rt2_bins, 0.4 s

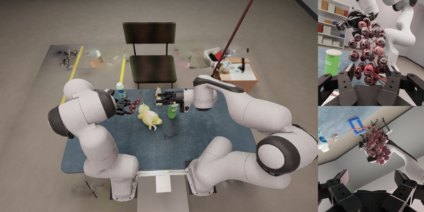R 368 10 351, 12 98 -15, -83 18 53, 85. L 343 175 278, -31 -95 -5, -92 29 27, 56. Camera -134 31 1109, 51 -3 -86, -5 -100 0

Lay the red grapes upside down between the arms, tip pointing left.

0 137 139 135 164 140 113 0 135 106 152 113 167 166 206
